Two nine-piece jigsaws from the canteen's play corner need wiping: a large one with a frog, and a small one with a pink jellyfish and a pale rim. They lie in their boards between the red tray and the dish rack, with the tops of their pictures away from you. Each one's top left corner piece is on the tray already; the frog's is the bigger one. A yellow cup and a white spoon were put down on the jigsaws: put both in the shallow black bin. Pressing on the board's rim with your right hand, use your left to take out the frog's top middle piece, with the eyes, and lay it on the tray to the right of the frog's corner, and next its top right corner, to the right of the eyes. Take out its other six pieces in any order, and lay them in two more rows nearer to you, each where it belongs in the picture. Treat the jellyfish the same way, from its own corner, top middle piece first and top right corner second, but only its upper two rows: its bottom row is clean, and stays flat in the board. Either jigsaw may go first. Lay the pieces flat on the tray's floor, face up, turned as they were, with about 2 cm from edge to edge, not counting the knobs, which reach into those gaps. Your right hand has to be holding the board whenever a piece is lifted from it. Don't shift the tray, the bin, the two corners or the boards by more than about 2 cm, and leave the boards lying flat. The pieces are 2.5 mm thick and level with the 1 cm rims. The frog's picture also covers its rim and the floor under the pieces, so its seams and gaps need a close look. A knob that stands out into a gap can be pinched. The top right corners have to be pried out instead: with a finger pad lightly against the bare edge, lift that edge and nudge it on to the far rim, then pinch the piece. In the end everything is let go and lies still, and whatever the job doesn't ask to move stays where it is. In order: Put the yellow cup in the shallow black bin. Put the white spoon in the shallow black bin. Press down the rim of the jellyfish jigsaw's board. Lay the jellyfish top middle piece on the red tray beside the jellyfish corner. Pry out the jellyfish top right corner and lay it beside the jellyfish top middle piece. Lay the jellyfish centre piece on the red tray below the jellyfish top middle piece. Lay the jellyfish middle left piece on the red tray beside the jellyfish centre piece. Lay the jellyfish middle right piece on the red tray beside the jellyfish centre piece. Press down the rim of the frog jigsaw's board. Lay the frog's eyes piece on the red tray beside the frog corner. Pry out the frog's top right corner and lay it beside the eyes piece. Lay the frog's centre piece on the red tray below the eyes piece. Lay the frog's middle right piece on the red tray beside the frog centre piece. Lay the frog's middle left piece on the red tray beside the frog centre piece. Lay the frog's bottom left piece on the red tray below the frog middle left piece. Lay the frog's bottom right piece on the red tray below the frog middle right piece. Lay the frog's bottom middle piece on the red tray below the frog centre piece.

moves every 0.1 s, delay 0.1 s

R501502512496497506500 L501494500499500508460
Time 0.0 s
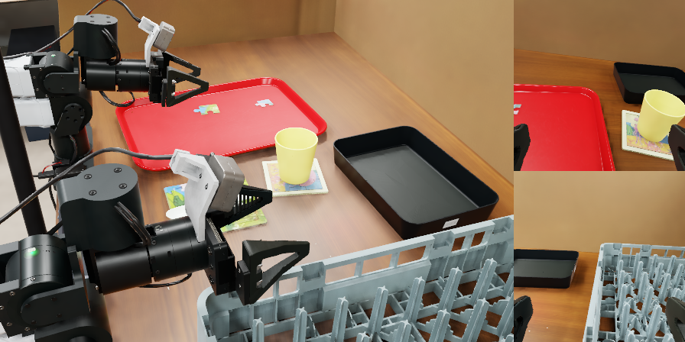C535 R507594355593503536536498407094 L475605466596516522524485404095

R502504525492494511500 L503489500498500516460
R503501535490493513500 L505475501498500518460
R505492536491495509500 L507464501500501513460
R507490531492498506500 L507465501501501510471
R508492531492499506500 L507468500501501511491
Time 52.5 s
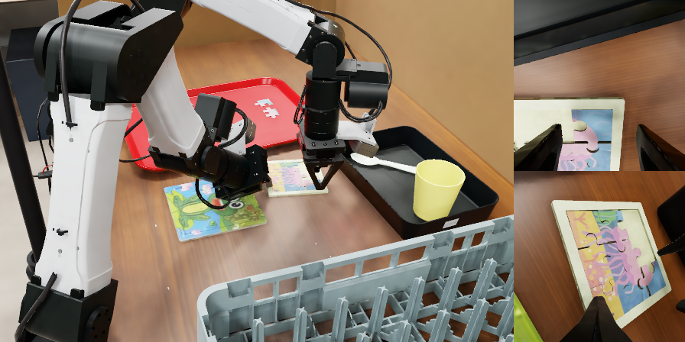C535 R504642436560562551579444475000 L527640435500600500510500400051

R499506498
R499506498 L499503501
R499506498 L499505501500501502500
R500506498 L498508501
R499506498 L497511501500500503500
R499506498 L494515502500500505500
R499506498 L493518502501500506500
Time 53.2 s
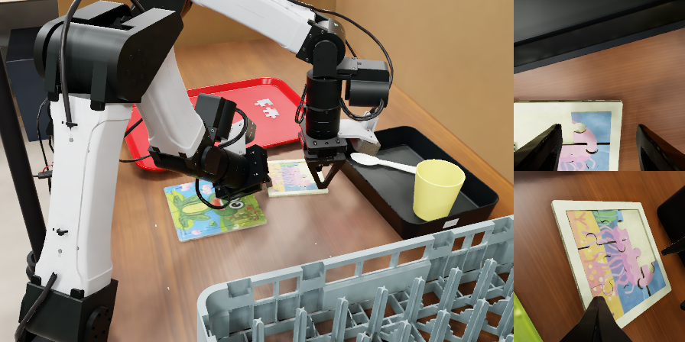C535 R504642436560562551579444475000 L528640435501600500510500400051

R499506498 L493520502501500506500
R499506498 L494520502501500506500
R500506498 L493520502501500506500
R500506498 L493521502501500506500
R499506498 L492521502501500506500
R499506498 L491521502501500507500
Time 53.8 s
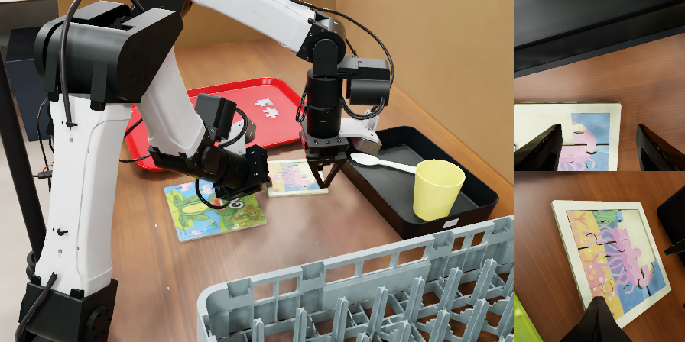C535 R504642436560562551579444475000 L528640435502600500510500400051

R499506498 L492519502501500506500
R499506498 L495513501500500504500
R499506498 L498505501
R499506498 L499503501
R499506498 L499503501
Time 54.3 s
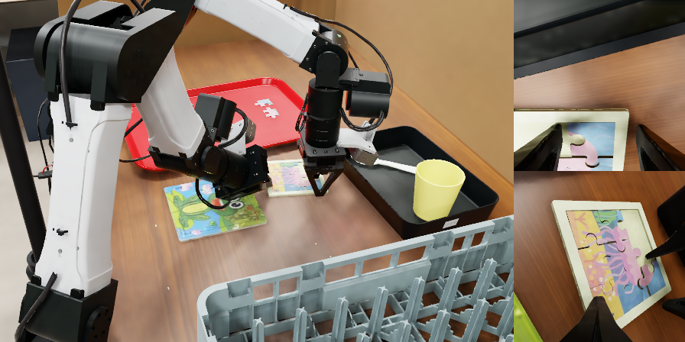C535 R504642436560562551579444475000 L527644435497600501509501400051

R499506498 L499503501
R499506498 L498503500
R499506498 L498502500
R500506498 L498502499
R499506498 L499502500
R499506498 L499502500
R499506498 L499502500
R499506498 L499502500
R499506498 L499502500
R500506498 L499502500
R499506498 L499502500
R499506498 L499502500
R499506498 L499502500
R499506498 L499502500500500500495
R499506498 L499502500500500500495
R499506498 L498502499500500500491
R499506498 L497502499499500501491
R499506498 L497502498499500501491
R499506498 L497502498499500501491
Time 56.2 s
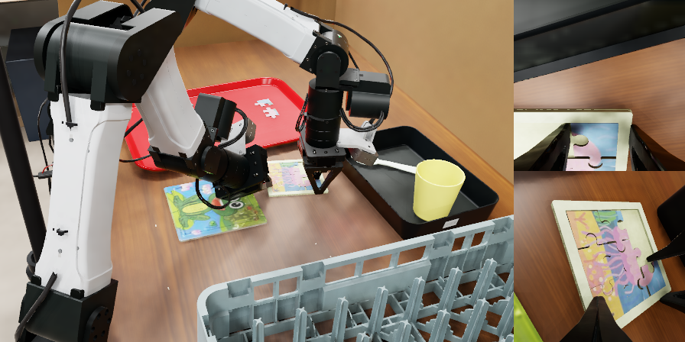C535 R504642436560562551579444475000 L527644435498600502509502400038

R499506498 L497502499499500501491
R499506498 L497502500499500501491
R499506498 L498502500499500501495
R499506498 L497502500500500501495
R499506498 L498502500500500501495
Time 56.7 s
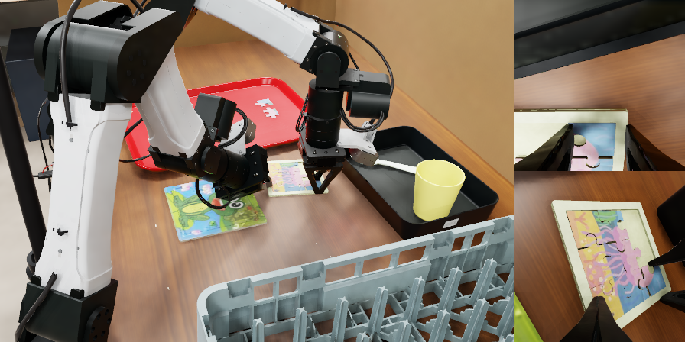C535 R504642436560562551579444475000 L527644435498600501509502400036

R499506498 L497502500500500501506
R499506498 L498502500
R499506498 L498502500
R499506498 L497502500
R499506498 L498502500
R499506498 L498502500
R499506498 L498502500
R499506498 L498502500500500501514
R499506498 L498502500
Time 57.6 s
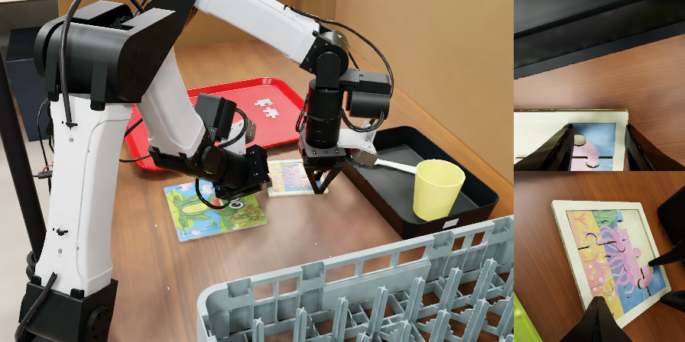C535 R504642436560562551579444475000 L527644434498600500509501400041

R499506498 L499502501502500500495
R499506498 L499502504505499500488
R499506498 L498501503508499501494
R499506498 L498501502509499501500
R499506498 L500500501512499501500
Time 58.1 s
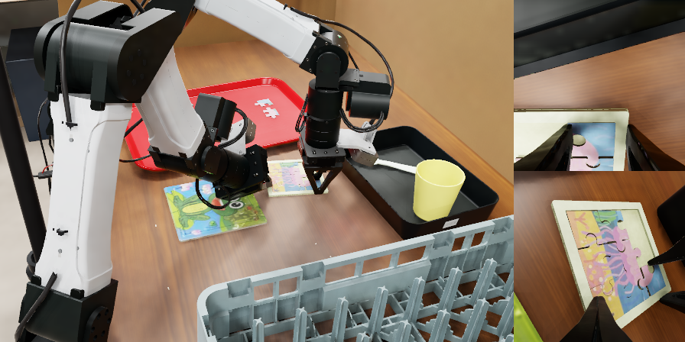C535 R504642436560562551579444475000 L527644435497600502508503400037

R499506498 L500499501513499501500
R499506498 L501499501513499501500
R499506498 L501499501514499500500
R499506498 L501499501513499500500
R499506498 L500499501512499500500
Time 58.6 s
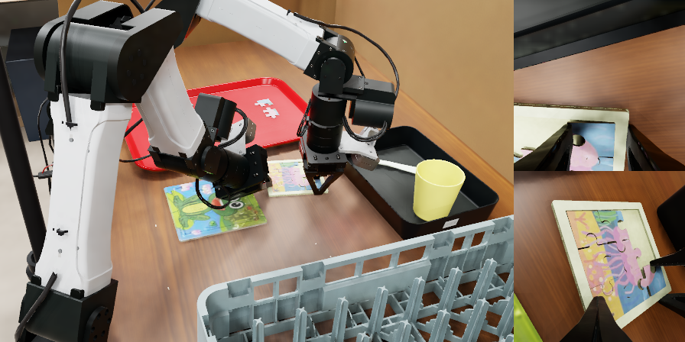C535 R504642436560562551579444475000 L527644435496599515508515401037

R499506498 L501500501509501500500
R499506498 L501500502507503500500
R499506498 L501501502505506500500
R499506498 L502501502505509499500
R499506498 L502501503505513500500
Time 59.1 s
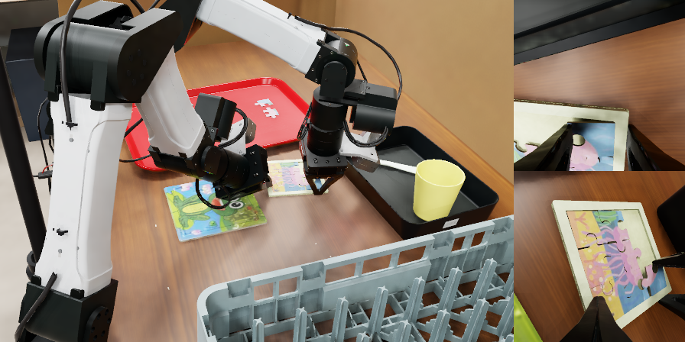C535 R504642436560562551579444475000 L527644435496598519506519402037

R499506498 L500501504505516500500
R499506497 L500501504504516500500
R499506497 L500501504503514501500
R499506497 L499501503500511501500
R499505497 L499502503497508501500
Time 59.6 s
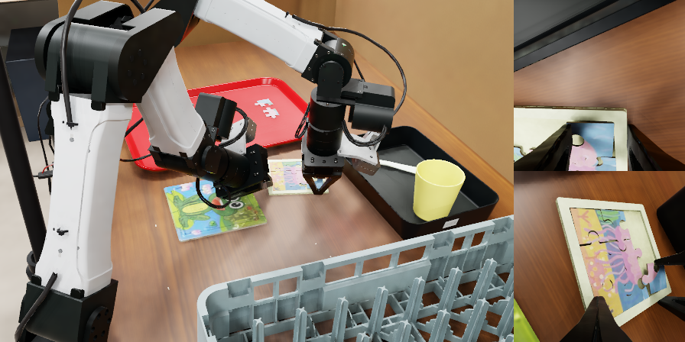C535 R505642437560562551579444475000 L527644435499598519495519402038

R498505497 L498502502494507502500
R498505497 L498502502492505502500
R498505497 L498502502494504502510
R498505497 L498502502496504502510
R498505497 L498501501498503501506
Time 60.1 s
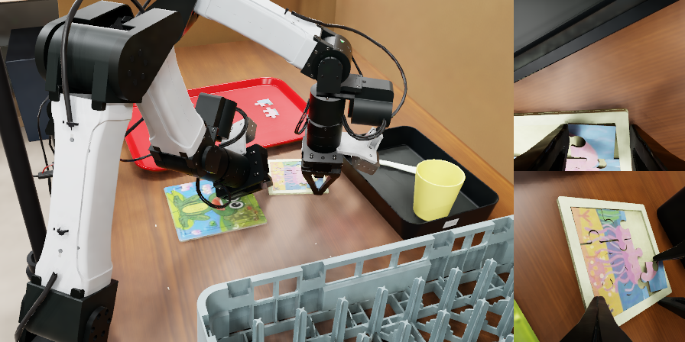C535 R505642437560562551579444475000 L527644436499599513490513401045

R499505497 L497501498
R499505497 L497501498
R498505497 L497502498
R498505497 L500489498499500498500
R498505497 L503477497499500495500
R498505497 L505469497498500493500
R498505497 L508460497498500490500
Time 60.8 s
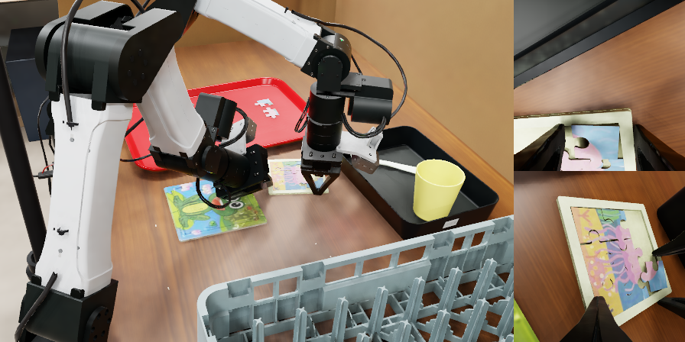C535 R505642437560562551579444475000 L527644436499599512488511401048

R498505497 L510458497498500489500
R498505497 L512455497498500488500
R499505497 L513458497500523491500
R499505497 L512462497502547494500
R498505497 L512465498504565496500
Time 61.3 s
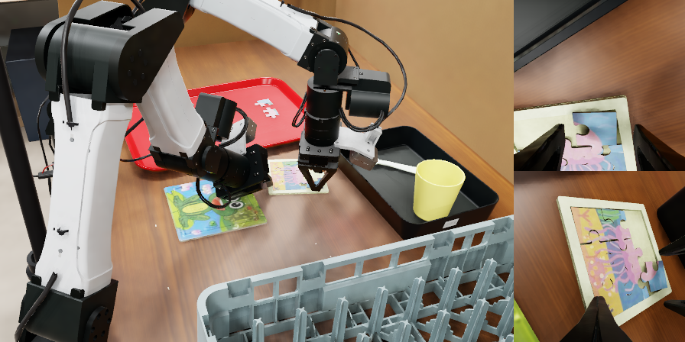C535 R505642437560562551579444475000 L526642436500599511472511404048

R498505497 L512465498504575497500
R498505497 L510466499502564496500
R498505497 L509468499500551496500
R498505497 L507470499498540495500
R499505497 L506472500497535494500
